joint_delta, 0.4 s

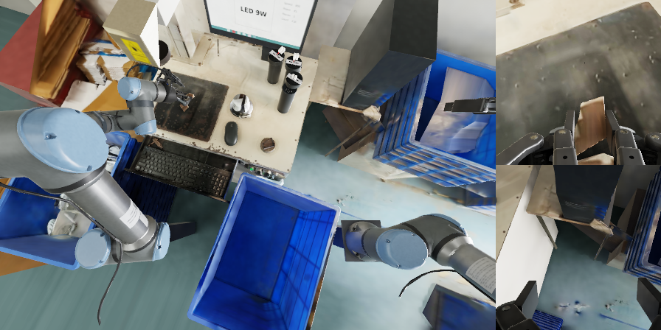R joints -73 -53 -113 -77 82 15, 366 -543 421, 48 -1 -88, -2 -100 1, 87. L joints -85 -120 -116 -7 66 39, 647 292 38, 44 -37 -82, -64 -77 0, 30. Camera 102 0 868, 24 0 -97, 0 -100 0

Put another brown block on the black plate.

L500492499507499500470
